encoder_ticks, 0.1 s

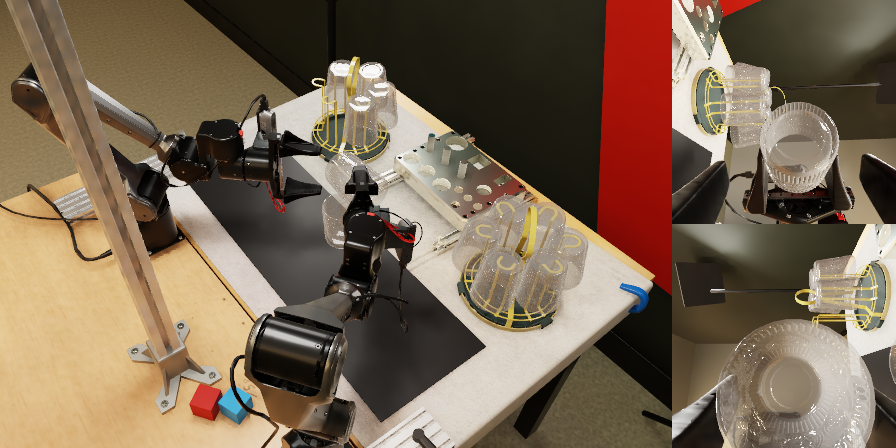R joints 36 70 -19 -45 -18 91, 275 -35 238, 60 80 0, 0 0 -100, 76. L joints -42 57 -12 -39 1 -91, 244 55 232, 72 -70 -1, 1 -1 100, 89. Camera -220 -611 969, 41 54 -74, 79 -61 0
2453,2840,1830,1537,1841,3081,76,1566,2697,1907,1604,2054,1017,89

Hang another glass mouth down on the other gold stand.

2453,2840,1830,1537,1841,3081,34,1556,2831,1822,1551,2054,1023,90
